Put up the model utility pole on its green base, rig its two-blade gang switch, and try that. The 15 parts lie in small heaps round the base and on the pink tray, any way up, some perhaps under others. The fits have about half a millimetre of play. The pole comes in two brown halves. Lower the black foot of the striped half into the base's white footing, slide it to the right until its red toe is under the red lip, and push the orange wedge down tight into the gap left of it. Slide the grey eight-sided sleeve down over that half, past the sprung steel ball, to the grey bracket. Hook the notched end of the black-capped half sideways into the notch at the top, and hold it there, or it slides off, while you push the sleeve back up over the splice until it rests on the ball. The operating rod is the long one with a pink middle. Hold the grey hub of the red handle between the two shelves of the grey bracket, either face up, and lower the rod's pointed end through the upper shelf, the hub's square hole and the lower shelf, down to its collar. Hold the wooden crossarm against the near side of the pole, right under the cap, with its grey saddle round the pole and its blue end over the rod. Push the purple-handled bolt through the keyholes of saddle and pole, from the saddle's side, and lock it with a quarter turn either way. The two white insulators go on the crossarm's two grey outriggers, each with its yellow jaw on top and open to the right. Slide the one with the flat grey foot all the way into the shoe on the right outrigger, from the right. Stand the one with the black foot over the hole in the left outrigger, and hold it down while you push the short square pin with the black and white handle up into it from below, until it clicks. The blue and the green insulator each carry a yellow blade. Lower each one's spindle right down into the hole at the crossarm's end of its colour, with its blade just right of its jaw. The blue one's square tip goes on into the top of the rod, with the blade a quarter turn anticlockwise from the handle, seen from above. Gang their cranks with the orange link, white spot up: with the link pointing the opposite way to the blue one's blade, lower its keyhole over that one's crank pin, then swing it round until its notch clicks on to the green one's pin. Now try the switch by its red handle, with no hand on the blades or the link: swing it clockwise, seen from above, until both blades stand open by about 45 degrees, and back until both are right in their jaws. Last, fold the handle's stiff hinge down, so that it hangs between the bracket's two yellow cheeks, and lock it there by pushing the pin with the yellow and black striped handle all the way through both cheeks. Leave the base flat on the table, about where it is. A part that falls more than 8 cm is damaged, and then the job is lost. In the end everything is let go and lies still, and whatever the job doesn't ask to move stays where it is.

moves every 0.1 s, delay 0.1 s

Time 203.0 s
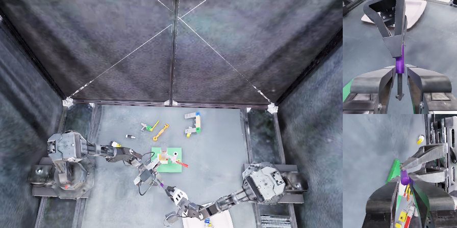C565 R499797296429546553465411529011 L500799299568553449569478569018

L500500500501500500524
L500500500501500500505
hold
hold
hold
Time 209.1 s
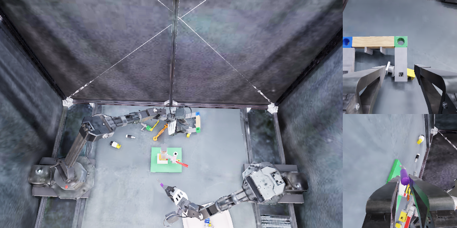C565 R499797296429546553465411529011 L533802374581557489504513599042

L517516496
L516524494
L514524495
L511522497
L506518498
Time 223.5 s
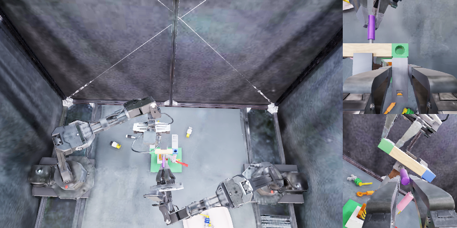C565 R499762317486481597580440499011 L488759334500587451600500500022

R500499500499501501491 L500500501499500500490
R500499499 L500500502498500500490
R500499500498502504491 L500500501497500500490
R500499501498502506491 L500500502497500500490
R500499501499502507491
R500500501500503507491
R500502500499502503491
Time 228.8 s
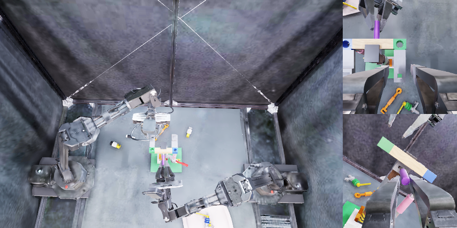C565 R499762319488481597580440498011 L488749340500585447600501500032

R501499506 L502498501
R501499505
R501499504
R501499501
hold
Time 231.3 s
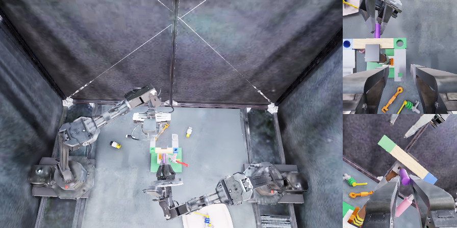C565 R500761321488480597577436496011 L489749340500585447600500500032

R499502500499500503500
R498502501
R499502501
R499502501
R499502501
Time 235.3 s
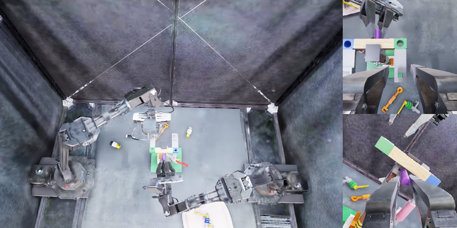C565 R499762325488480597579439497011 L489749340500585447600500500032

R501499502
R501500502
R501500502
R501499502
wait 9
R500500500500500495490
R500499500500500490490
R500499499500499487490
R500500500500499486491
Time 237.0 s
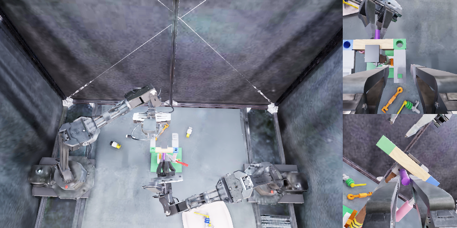C565 R500762325486482597572430497011 L489749340500585447600500500032

R499500499500499486491
R499500498500499486491
R499501498500499486491
R499501497500499486491
R499501497499498487491
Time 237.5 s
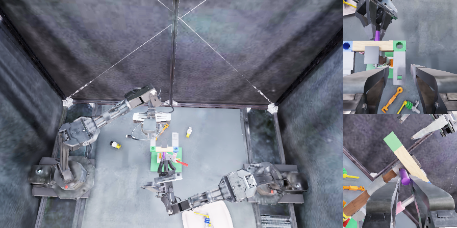C565 R500762326483484597557418497011 L489749340500585447600500500032

R500500497499498488491
R499500496500499492491
R499501495500499497491
R499501495
R499500495
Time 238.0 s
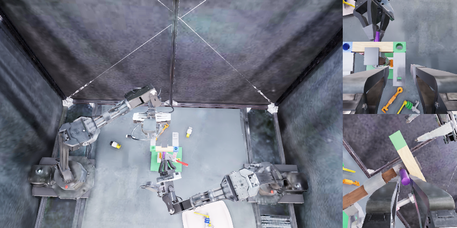C565 R500762326481487597548412498011 L489749340500585447600500500032

R499500495
R499500495
R499500495
R499500495
R499500496
R499500496
R499500496
R499500496
R499500497
R499500497
R499500497
R499500497
R500500498
R500500498
R500500498
R500500498
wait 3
R500500500500500493491
R500499500500499486491
R500499500500499482491
R500499500499499481491
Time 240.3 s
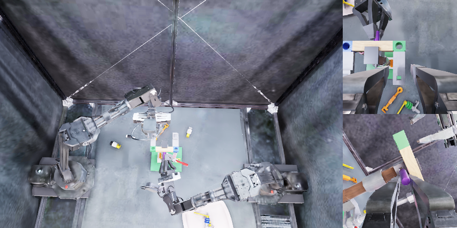C565 R500762326478490597535406498011 L489749340500585447600500500032

R500499500499499480491
R499499500500499480491
R500499500500499480491
R500499500500499480491
R499499500499499480491
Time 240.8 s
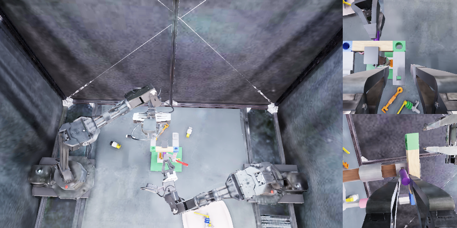C565 R500762326476498597502400498011 L489749340500585447600500500032

R500499500499499480491
R499500500500499480491
R500500500500499480491
R499500500499499480491
R499499500499499480491
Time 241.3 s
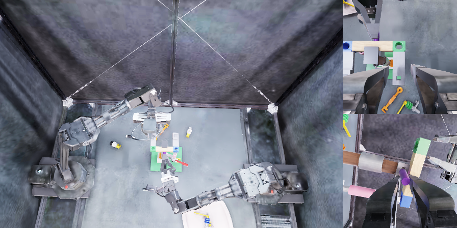C565 R500762326475506597468405498011 L489749340500585447600500500032

R499500500499499481491
R499499501499500481491
R498499501499500484491
R498500501498500487491
R498499501498500493491
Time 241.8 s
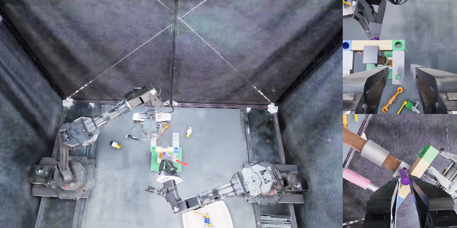C565 R500762325477514596442419497011 L489749340500585447600500500032

R499499501
hold
hold
R498500501
hold
hold
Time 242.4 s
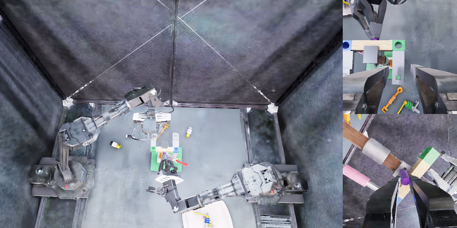C565 R500762325477515596440420499011 L489749340500585447600500500032

hold
hold
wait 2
R499499500501500500514
R499499500501500500512
R500500500501500500509
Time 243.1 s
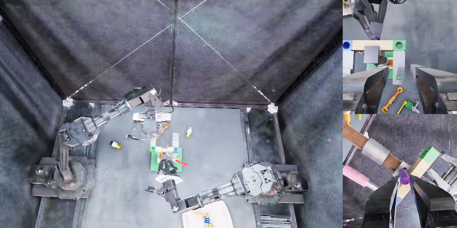C565 R500761325477515596441419499020 L489749340500585447600500500032

R500502500
R500503500
R500503500
R502502495 L492504507504494503500
R504501489499500499500 L484507515506488507500
R506499480 L465507527511480512500
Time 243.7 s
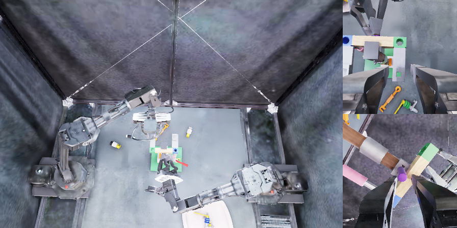C565 R500761325478515596441420499021 L487751342500587450600504507032

R507498471 L449503535514475515500
R506496471 L435501538517472517500
R505496475 L429502537517471518500
R503497486 L425502532518471519500
R502498493 L423503527518471519500
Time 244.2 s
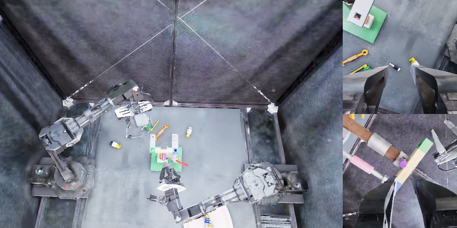C565 R502760315477515596440420499021 L461753358492595470583523550032

R500500497 L421505522519470519500
R500499497 L420506520520469520500
R500500497 L427511517522469520500
R500500497 L434515515523469520500
R500500498 L472529514522474514500
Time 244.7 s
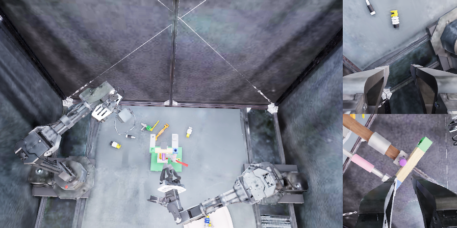C565 R503760315478516596440420499021 L427756367473596493540518590032

L506541514520479509500
L539548508513490503500
L555551500507498500500
L560552493502501498500
L560554488500502497500
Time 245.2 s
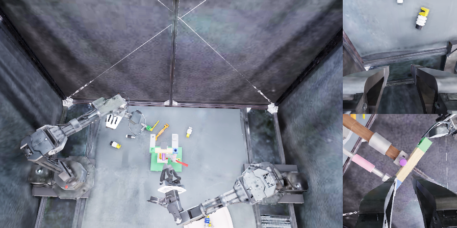C565 R503760315478516596440420499021 L443777369470595505520502598032

L554555486500502497500
L550555485500502496500
L534552488501501497500
L520550492502500498500
L505540496
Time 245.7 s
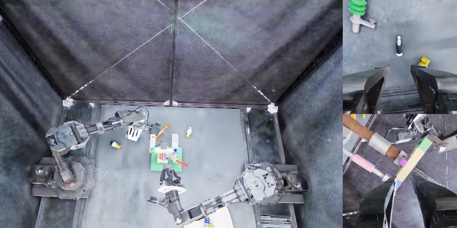C565 R503760315478516596440420499021 L459799364475597505520500598032

L497532498
L495519499
L496510500
L496505500
L497503500
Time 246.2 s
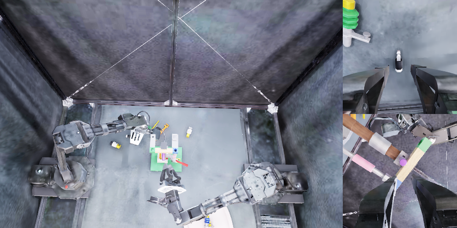C565 R503760315478516596440420499021 L459804364475597506520499598032

L496503500
L497503500
L497503500
L499502500
hold
hold
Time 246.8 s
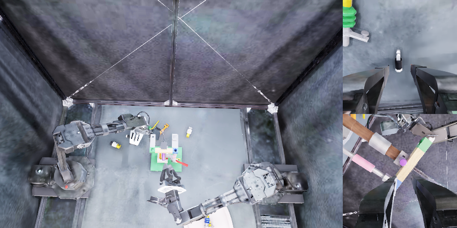C565 R503760315478516596440420499021 L458805364474596506521499598032

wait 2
L498508500500499500500
L495515501
L494519501
L493519502
L494517503
L494515503
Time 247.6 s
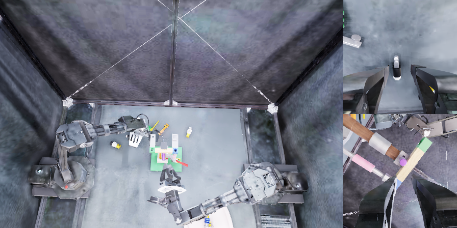C565 R503760315478516596440420499021 L456813364474596506521499598032

L496509502
L498504502
L498501501
L499500502
L498500502
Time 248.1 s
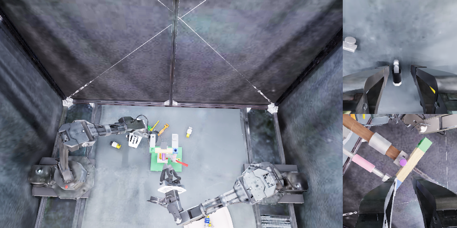C565 R503760315477516596440420499021 L455815364474596506521499598032

L498500502
hold
hold
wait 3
L500500499500499501469
L501500500501499500469
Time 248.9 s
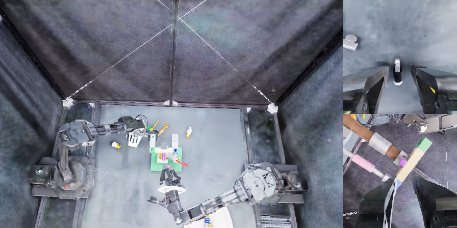C565 R503760315477516596440420499021 L455815365474596506520499598018

L501500500501500500483
L500500500500501500488
L501499500500500500488
L500500499500500500488
L500490500
L500480500
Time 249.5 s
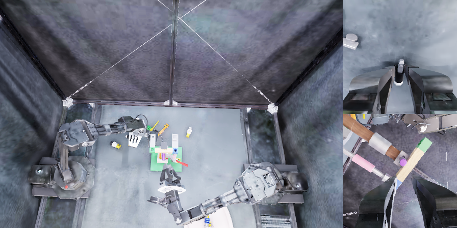C565 R503760315477516596440420499021 L454814364473596506519500598013

L501471501
L504466502
L506474503
L506484503
L506490503
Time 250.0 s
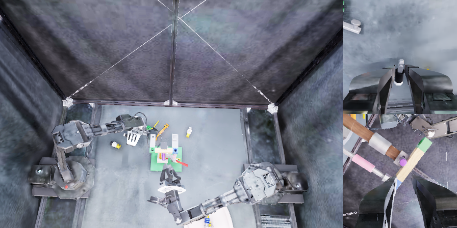C565 R503760315477516596440420499021 L453807364472596505518500598013

L506492503
L506492503
L505492503
L505494503
L503496502
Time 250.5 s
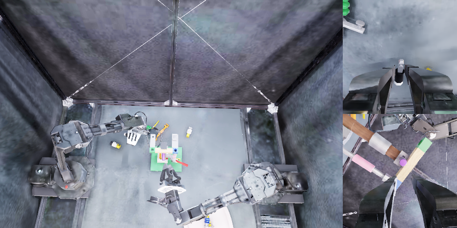C565 R503760315477516596440420499021 L454805365473596506519499598013

L501498501
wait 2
L500507500
L500514500
L500519500
L497525498
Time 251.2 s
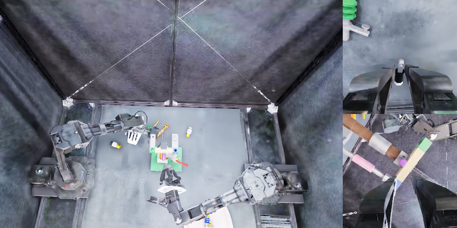C565 R503760315477516596440420499021 L456806366476597507520497598013

L495527497
L493527496498499503490
L493520497498499503490
L493514496498499503490
L493510496
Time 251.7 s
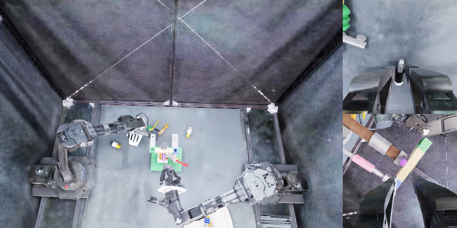C565 R503760315477516596440420499021 L457812366476597507520498598013

L493509497
L494508497
L494508496
L495506497
L496504498
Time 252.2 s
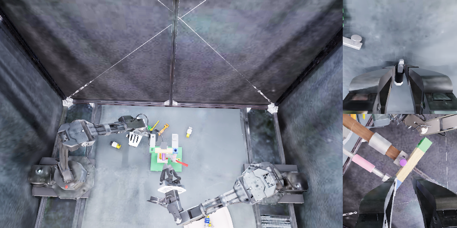C565 R503760315477516596440420499021 L455814365474596506520499598013

L498502499
hold
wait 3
L500500500500500500514
L500500500500500500509
L500500500500500500506
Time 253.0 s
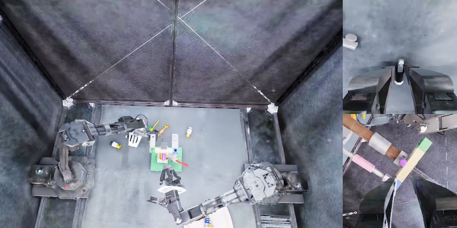C565 R503760315477516596440420499021 L455815365473596506519500598022

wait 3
L502494500
L503487499
L507477499
L512468501
L515466501
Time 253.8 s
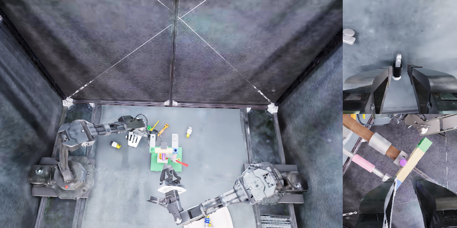C565 R503760315477516596440420499021 L455810364471596504518501598022

L514469500
L511478500501501498500
L510485500501501497500
L508490501501501497500
L508490501502501497500
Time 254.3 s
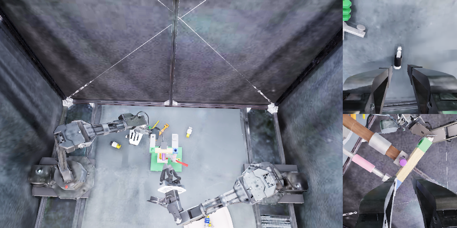C565 R503760315477516596440420499021 L456805364471596504517501599022

L508490501502501497500
L508490501502502497500
L506493500
L504496501
L502498501
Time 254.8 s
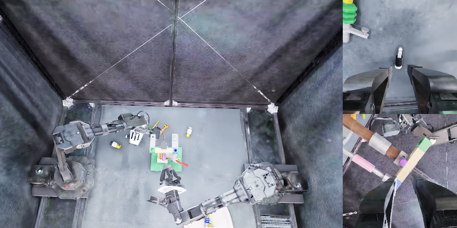C565 R503760315477516596440420499021 L458803364473596505518500598022

hold
hold
hold
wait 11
L489496501496501498518
L479492503493502496518
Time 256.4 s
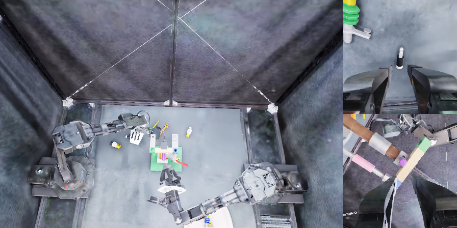C565 R503760315477516596440420499021 L458802364474597505521500598029

L460485504490501492511
L447480505489501489500
L438479498489503483500
L435481491490504479500
L445495483493505477500
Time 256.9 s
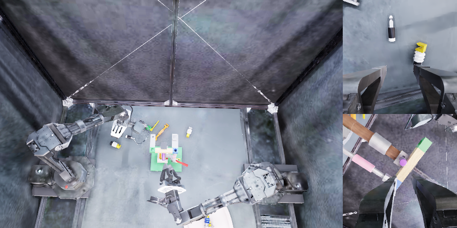C565 R503760315477516596440420499021 L435792364499600492532508594040

L455509479496505476500
L475526478499503480500
L487536481500501484500
L497536486499499491500
L500532489498498497500
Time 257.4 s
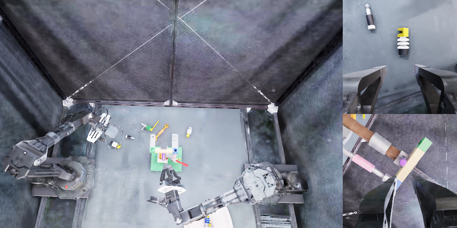C565 R503760315477516596440420499021 L427798359524597493540497591040

L499523491496497500500
L498516492496498501500
L498511492496499501500
L497510492496500501500
L497510492495500501500
